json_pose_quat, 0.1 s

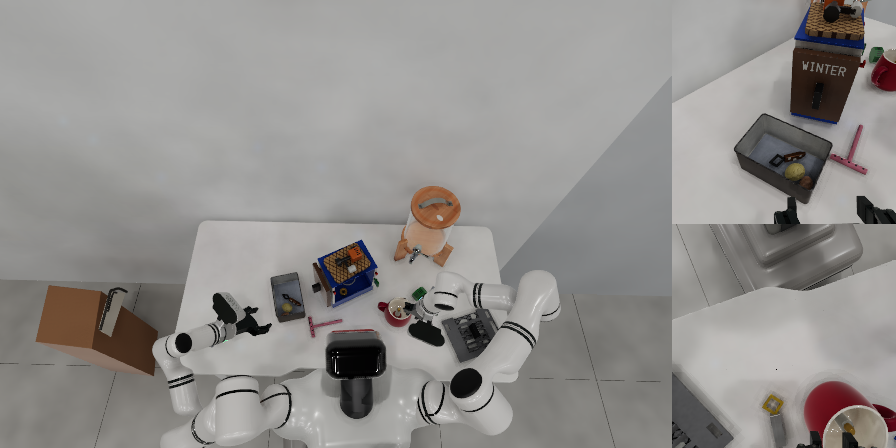R 296 -212 130, 16 7 -98, 42 90 13, 23. L 285 268 160, 42 -49 -77, -76 -66 0, 62. Camera -93 44 1396, 50 -1 -87, -3 -100 0
{"right": {"position": [0.296, -0.212, 0.130], "rotation": [0.074, 0.218, 0.972, 0.050], "gripper": 0.023}, "left": {"position": [0.285, 0.268, 0.160], "rotation": [0.143, 0.855, -0.390, 0.310], "gripper": 0.062}}

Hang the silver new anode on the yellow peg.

{"right": {"position": [0.297, -0.240, 0.113], "rotation": [0.090, 0.181, 0.979, 0.025]}}
